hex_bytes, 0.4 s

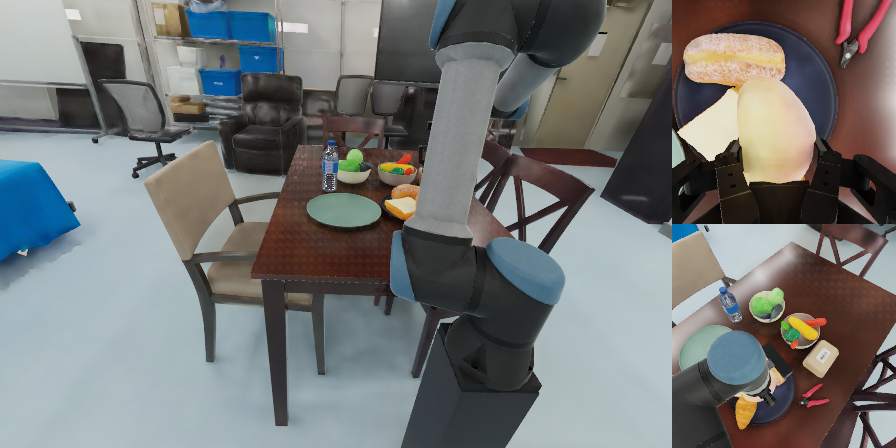R 358 348 1005, 0 100 -1, 98 0 -18, 52. Camera 502, 3 49 87, 100 -5 0

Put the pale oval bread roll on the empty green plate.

7CA2EF92E7FF801316DB9
